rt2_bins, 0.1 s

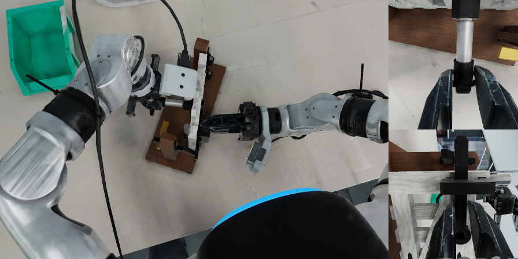R 252 -25 101, 24 97 -1, 0 1 100, 12. L 323 46 103, -6 -20 -98, -91 41 -3, 18. Camera 91 48 675, 27 -8 -96, -30 -95 0

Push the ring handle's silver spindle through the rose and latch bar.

0 128 128 128 128 128 128 255 128 128 128 128 128 128 255
